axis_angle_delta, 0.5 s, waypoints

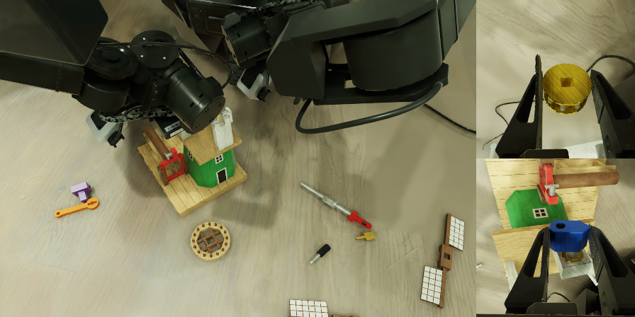R 177 -55 197, -18 -19 -96, -62 -74 27, 33. L 27 154 193, -19 18 -97, -66 -75 -1, 38. Camera 516 163 642, -56 -14 -82, -25 97 0

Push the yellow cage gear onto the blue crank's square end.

right position: -0.7 0.6 -0.1; rotation: 0.37 0.82 -0.44 0.2; gripper: 0.0
left position: 0.0 0.0 0.0; rotation: -0.43 0.17 -0.89 0.1; gripper: 0.0
